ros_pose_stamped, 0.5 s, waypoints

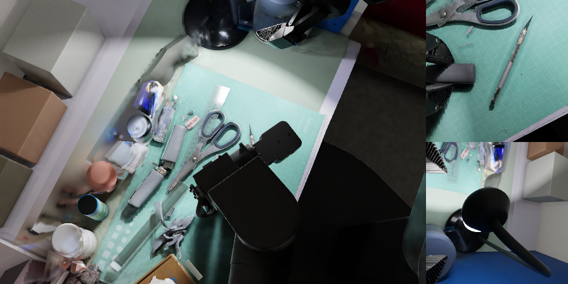R 272 -243 200, 57 4 -82, 12 -99 4, 105. L 221 46 23, 0 0 -100, -86 51 0, 28. Camera 197 142 878, 9 -21 -97, -91 -40 0
right_pose: {position: {x: 0.2719, y: -0.2434, z: 0.2005}, orientation: {x: -0.952, y: -0.063, z: -0.301, w: 0.001}}
right_gripper: {position: 0.1052}
left_pose: {position: {x: 0.2212, y: 0.0457, z: 0.0226}, orientation: {x: -0.497, y: 0.868, z: 0.000, w: 0.002}}
left_gripper: {position: 0.0279}

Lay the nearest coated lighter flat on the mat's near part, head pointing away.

left_pose: {position: {x: 0.2212, y: 0.0457, z: 0.0346}, orientation: {x: -0.499, y: 0.867, z: -0.002, w: -0.001}}
left_gripper: {position: 0.0212}
